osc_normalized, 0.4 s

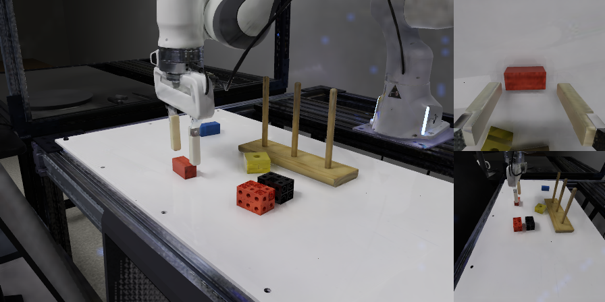R 621 -129 48, -1 -3 -100, -11 -99 3, 76. Camera 1068 589 352, -58 -74 -34, -79 62 0

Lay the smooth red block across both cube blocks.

[0.001, 0.002, 0.003, 0.000, 0.000, 0.000, -0.98]
